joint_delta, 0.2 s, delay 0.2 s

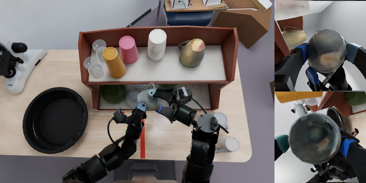R joints 3 2 8 117 79 -37 -71, 281 -29 289, 35 90 -27, -32 -16 -94, 87. L joints -11 -19 58 90 -77 -33 -48, 282 2 278, 80 -40 45, -44 12 89, 60. Camera 150 -3 850, 28 5 -96, 0 -100 -6

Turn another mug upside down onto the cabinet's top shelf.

R496540556513528485456501 L489445490518476515526459
